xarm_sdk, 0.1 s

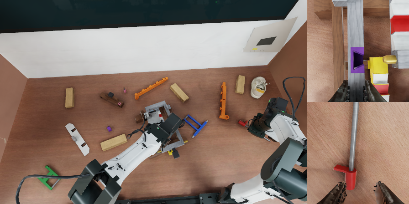R 301 -473 81, 18 -22 -96, -75 60 -27, 29. L 313 21 118, 47 8 -88, 27 -96 5, 14. Camera 57 43 865, 48 -3 -88, -7 -100 -1
right.set_servo_cartesian([301.5, -472.9, 80.8, -164.2, -3.3, -129.3])
right.set_gripper_position(270)
left.set_servo_cartesian([312.8, 21.0, 117.9, 176.5, -28.2, 17.1])
left.set_gripper_position(134)

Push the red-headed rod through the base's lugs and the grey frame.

right.set_servo_cartesian([291.2, -532.8, 61.0, -167.1, -12.9, -135.1])
left.set_servo_cartesian([317.2, 29.8, 109.9, 179.6, -30.7, 18.0])
left.set_gripper_position(0)
